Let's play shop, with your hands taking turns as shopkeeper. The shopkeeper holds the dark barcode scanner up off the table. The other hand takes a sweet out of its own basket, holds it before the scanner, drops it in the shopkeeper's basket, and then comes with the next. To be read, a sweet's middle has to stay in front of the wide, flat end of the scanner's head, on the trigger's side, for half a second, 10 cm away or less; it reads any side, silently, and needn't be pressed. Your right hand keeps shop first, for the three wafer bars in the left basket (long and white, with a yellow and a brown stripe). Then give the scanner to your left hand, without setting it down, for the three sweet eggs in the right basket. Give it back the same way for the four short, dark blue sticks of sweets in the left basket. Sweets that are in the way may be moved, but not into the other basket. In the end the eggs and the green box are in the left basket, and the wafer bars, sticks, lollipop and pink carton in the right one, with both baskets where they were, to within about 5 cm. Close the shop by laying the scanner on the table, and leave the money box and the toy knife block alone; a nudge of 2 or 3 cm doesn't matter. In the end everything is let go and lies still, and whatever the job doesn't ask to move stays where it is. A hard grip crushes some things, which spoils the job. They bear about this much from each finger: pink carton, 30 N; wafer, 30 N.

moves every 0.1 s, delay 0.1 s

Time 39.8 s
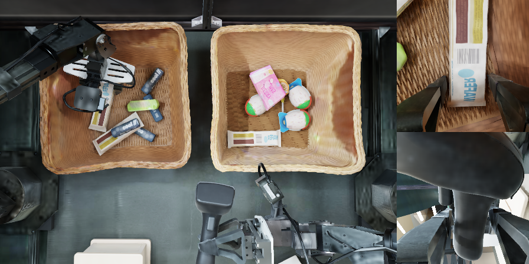C587 R498640209400502499502600499038 L440698286484592465402488514044

L522445497500494495490
L521457499501496494490
L515475499501499495490
L512486501502500496490
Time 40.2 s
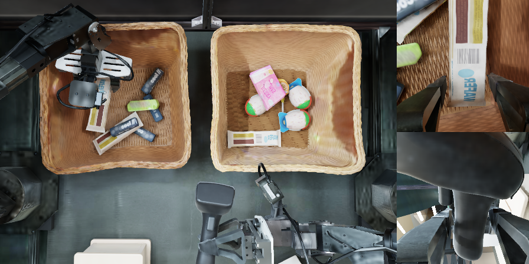C587 R498640209400502499502600499038 L442687286487592462401489508044

L511488501502501497490
L510489501502501497490
L510489501502501497490
L508492500502500497490
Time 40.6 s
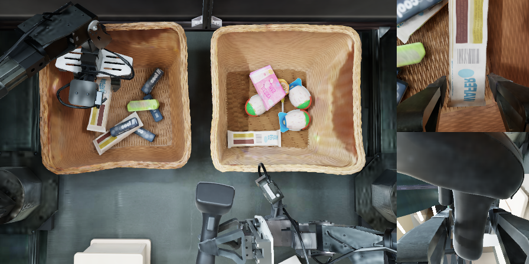C587 R498640209400502499502600499038 L443685286488592462401490508044

L505495499
L503497500
hold
hold
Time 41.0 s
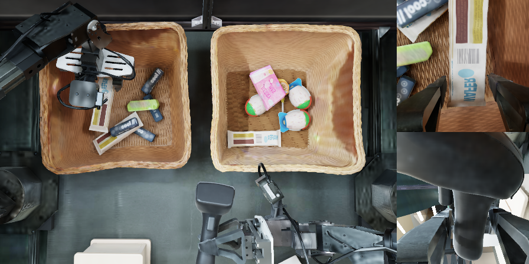C587 R498640209400502499502600499038 L445684286490593464401492508044

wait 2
L511481496499496498490
L523462492497491495490
L532450489496487493490
L534447488495486493490
L535447488495486492490
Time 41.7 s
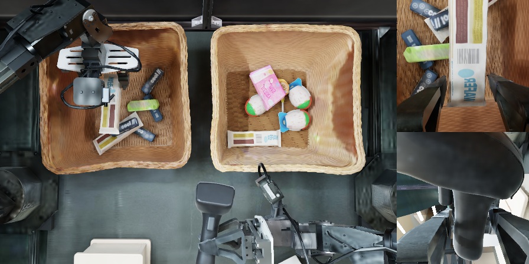C587 R498640209400502499502600499038 L453671284499592460400497495044

L535446487495487492490
L535446487495486492490
L536447488495486492490
L536448486495486491490
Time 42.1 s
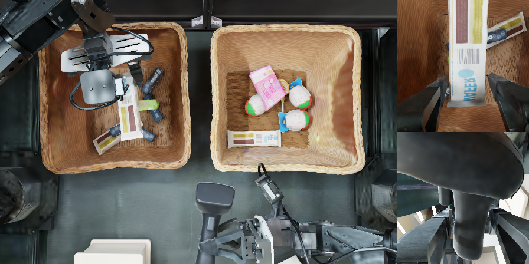C587 R498640209400502499502600499038 L465653280515589457403504476044

L536449484495487491490
L537454478495487491490
L538458473495487491490
L536467470496488492490
